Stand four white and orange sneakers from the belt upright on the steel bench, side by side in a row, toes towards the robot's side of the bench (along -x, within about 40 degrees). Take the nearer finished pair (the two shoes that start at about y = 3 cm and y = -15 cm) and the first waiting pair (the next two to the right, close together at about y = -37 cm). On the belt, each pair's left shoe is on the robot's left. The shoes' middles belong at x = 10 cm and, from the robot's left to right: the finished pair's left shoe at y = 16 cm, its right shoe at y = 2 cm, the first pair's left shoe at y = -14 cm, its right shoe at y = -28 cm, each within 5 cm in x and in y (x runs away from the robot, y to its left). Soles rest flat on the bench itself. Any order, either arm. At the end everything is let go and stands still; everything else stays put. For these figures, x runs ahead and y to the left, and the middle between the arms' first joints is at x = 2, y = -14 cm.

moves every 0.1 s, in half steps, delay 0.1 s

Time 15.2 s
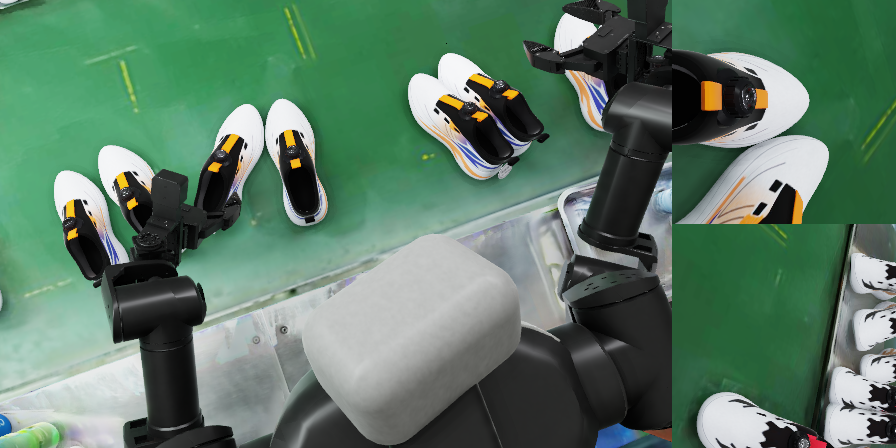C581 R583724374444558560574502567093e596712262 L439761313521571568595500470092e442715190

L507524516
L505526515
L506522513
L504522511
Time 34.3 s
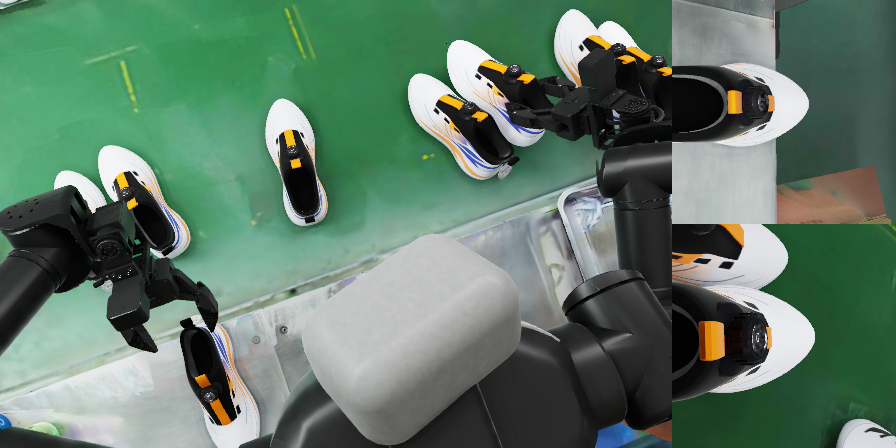C581 R585757356453571552577505563061e613708239 L436740235525569433406501467093e395653223

R503466505 L496484513
R505466505502500498490 L496484513e504474521
R505464507505500497490 L494484513e506470523
R503472507 L492486511
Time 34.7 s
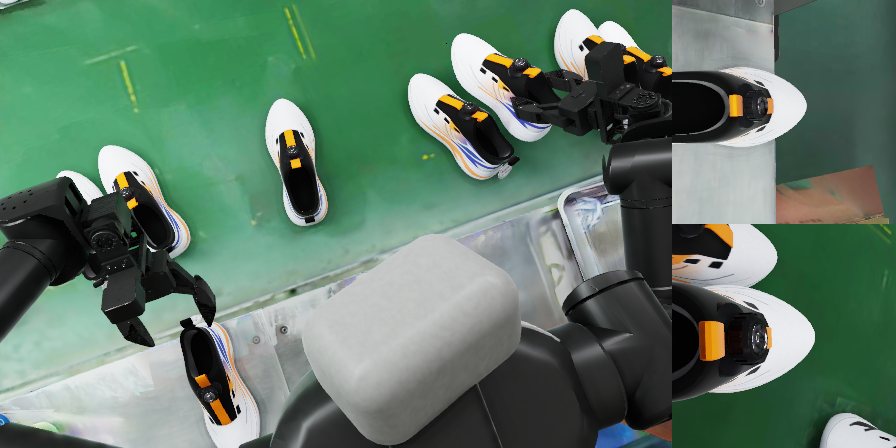C581 R586751356454571553577503564061e615707240 L435737238525569433406502467093e395650225

R503474505 L494486513
R503470505 L493480515
R501464508504500499490 L493478519e506472521
R501474506 L494486513e508470524
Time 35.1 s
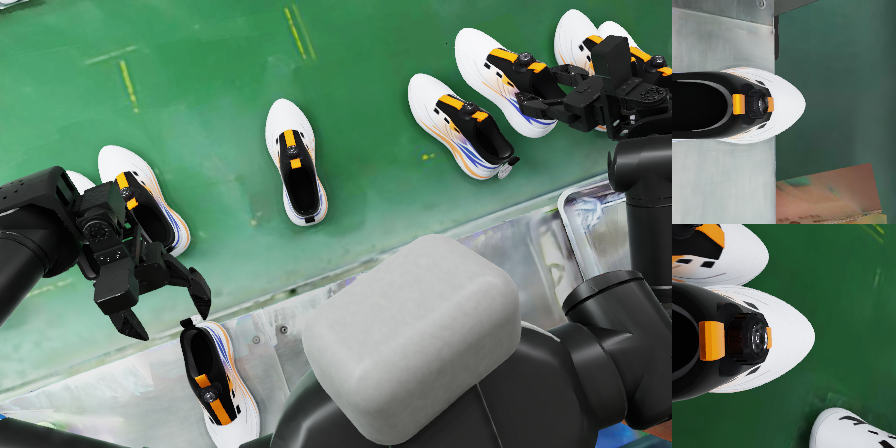C581 R586747357455571554577501564061e616706241 L434733241525569432406502467093e396647227

R501488504 L495494505
R502496502 L498500500
R500496502
R500496502
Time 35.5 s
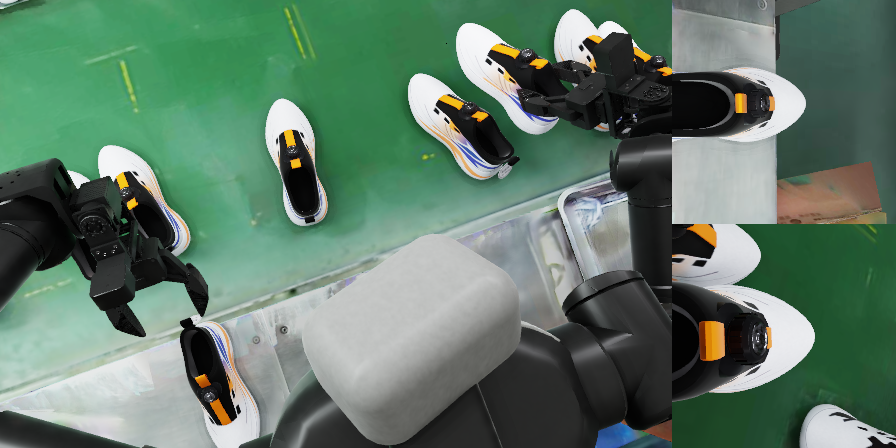C581 R586744357455571555577500564061e617706242 L433732242525570432406501467093e396644230

R500496502
R500496502
R500496502
R502496502
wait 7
R506490501500494500490 L504502503500494502500
R510480504500488500490 L505502505500490502500
R515482505500492498490 L505500505500490500500
R514484502498490498490 L507500507500488500500
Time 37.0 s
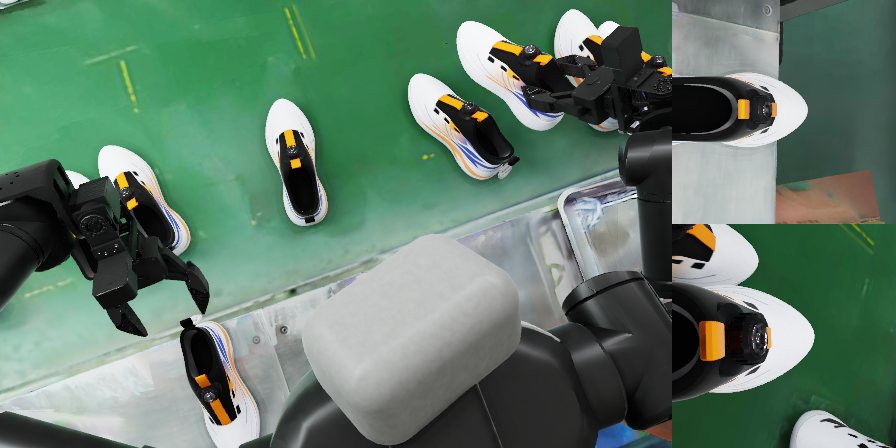C581 R587741358452570552574500567061e619704243 L434732242527570433407500463093e396644229

R510478500500484500490 L507502509502484500500e499488496
R514474502500484500490 L507502509502482500500e497488491
R512484500498488500490 L501500508500486502500
R511482498500486500490 L507500509500484500500
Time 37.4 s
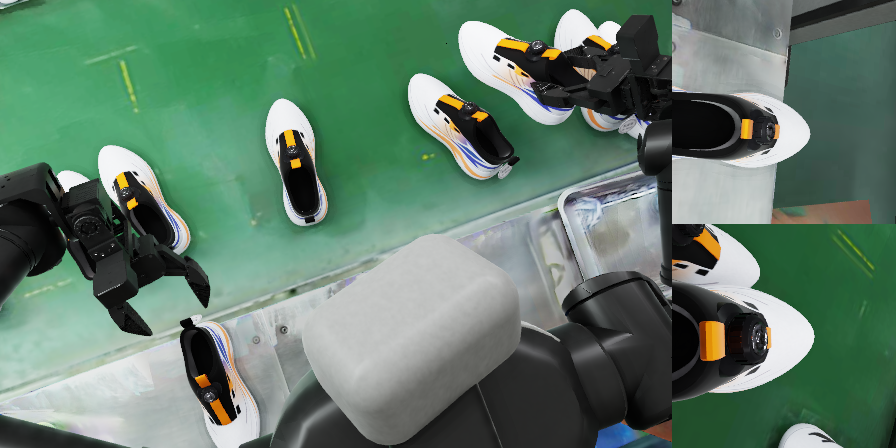C581 R589737358447571547566500575061e624700246 L436733244534570437411501454093e396643228

R507476493500480500490 L510502512500480500500
R510476492500480500490 L510502512500476500500
R507482493500484500490 L509500508502482500500
R504484490498484500490 L510500510502482500500
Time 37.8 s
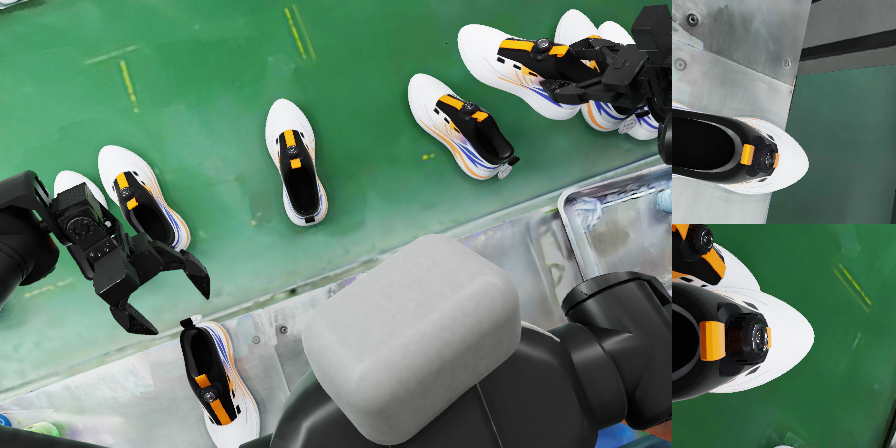C581 R590731357441570540555500583061e629695249 L437733246542570442419500441093e395643225

R502480486498480500490 L514502515500478500500
R502478486500478500490 L514502515500476500500
R504486489500484500490 L508500510500482500500
R500488486500484500490 L510500510500482500500
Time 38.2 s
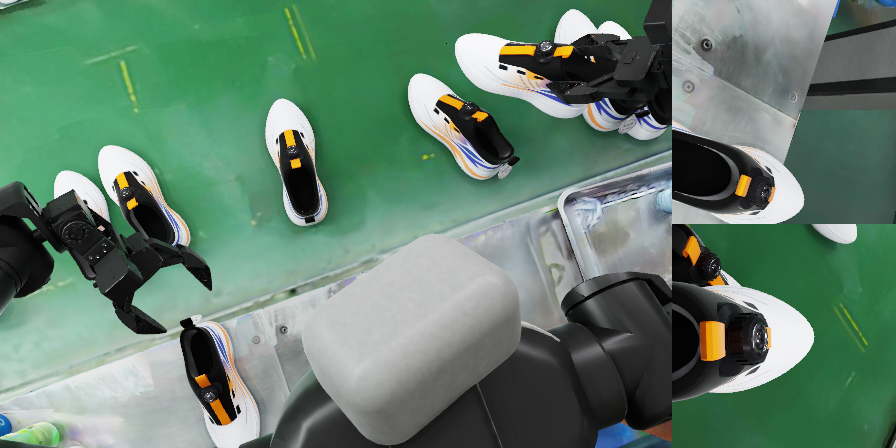C581 R590727354436571530543500590061e632691251 L440734249550570449428500430093e393642220

R496488479498478500490 L516502515502478502500
R496486477498476500490 L517502517502474500500e493508460
R498494486500486502490 L510500510500484500500e495510473
R495498485500486502490 L510500510500486500500
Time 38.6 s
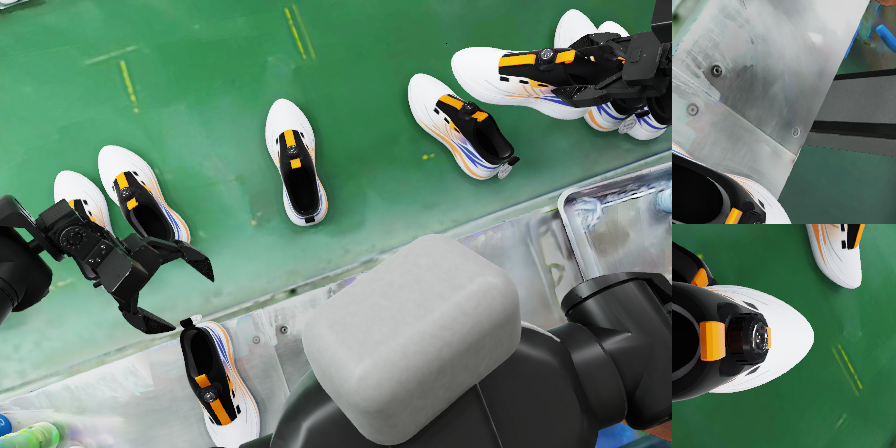C581 R589724351433571521529500596061e634688253 L442735251556571457439500421093e392643215

R490496476498480500490 L516502515502480500500
R490494474498476500490 L517502519502476498500
R493496483500484500490 L512500512500484500500
R493500483498486502490e518474503 L512500510500484500500
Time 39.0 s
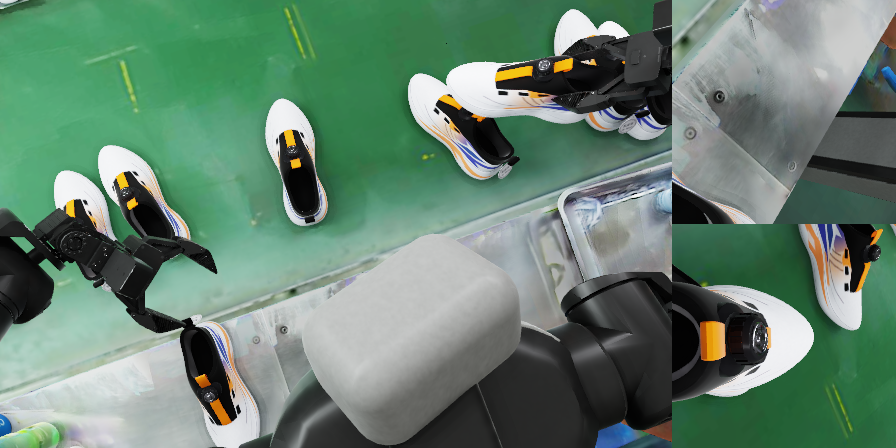C581 R588722346430571511515500599061e635685255 L445736254561571466451500413093e391644210

R488500474498480502490e522466504 L516500515502480500500
R493504472498480498490 L514502515500478500500
R492506474498484500490 L512500512500482500500
R490504476498484502490 L514500513500484500500
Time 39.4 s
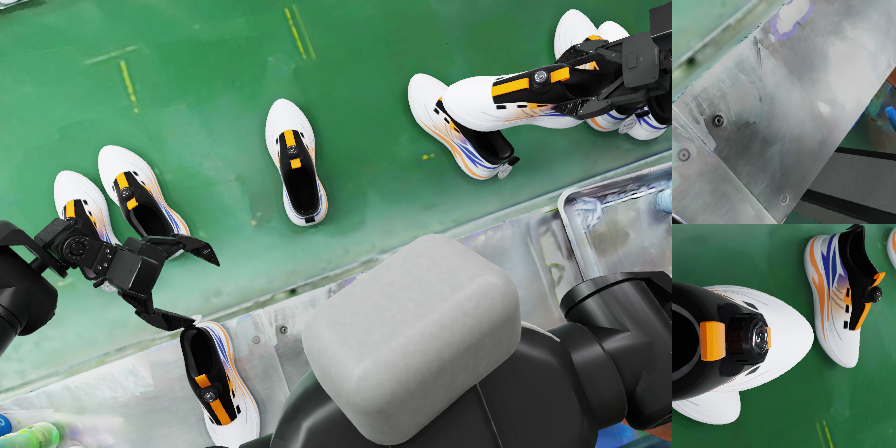C581 R585721342429571501501499600061e638681256 L447737257565572475464500407093e391644205

R488504474498482500490e515470507 L516500515500482500500
R486502473498480500490e519464507 L516502515500480500500
R491506472498482500490 L514502515502480500500
R491508470498482500490 L514500513502482500500
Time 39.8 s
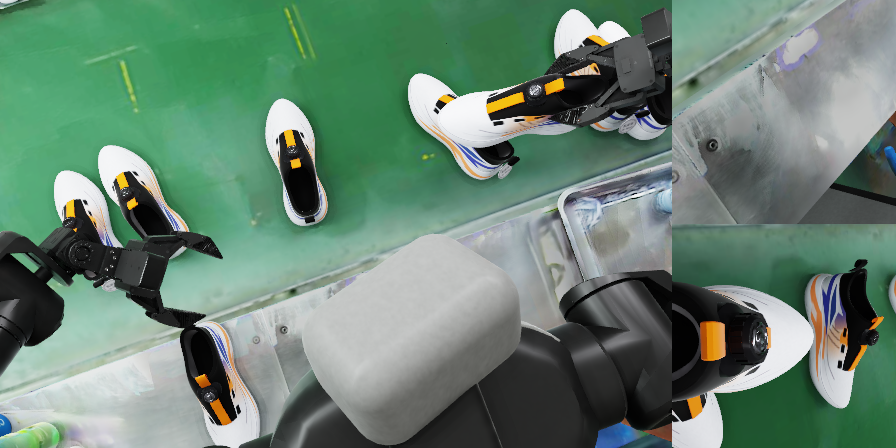C581 R583721337430571492488499599061e640676257 L450737260567572484477500403093e391645201

R487506471498482500490e511474508 L514500513500482500500
R486504473498482502490e512466512 L516500515500482498500
R491510472498482500490 L516500515500482498500
R495510481498490500490 L511500508500488500500
